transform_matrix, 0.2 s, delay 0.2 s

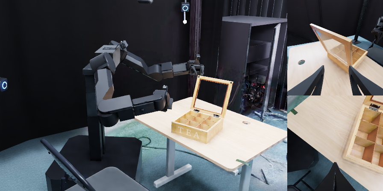R 485 -286 152, 15 64 -75, 98 -18 4, 0. L 708 97 264, 22 -96 -17, -97 -23 4, 45. Base. Camera 488 -1777 785, -8 94 -34, 100 8 0
right matrix: 0.112 0.982 0.151 0.485 0.745 -0.184 0.641 -0.286 0.658 0.041 -0.752 0.152; gripper: 0.000
left matrix: 0.082 -0.973 0.217 0.708 -0.157 -0.228 -0.961 0.097 0.984 0.044 -0.172 0.264; gripper: 0.045
base: 0.000 0.000 0.000

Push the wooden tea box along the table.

right matrix: 0.112 0.982 0.152 0.485 0.744 -0.184 0.642 -0.286 0.659 0.041 -0.751 0.153
left matrix: 0.080 -0.973 0.218 0.708 -0.158 -0.228 -0.961 0.097 0.984 0.042 -0.172 0.264; gripper: 0.044
base: 0.017 -0.009 0.022
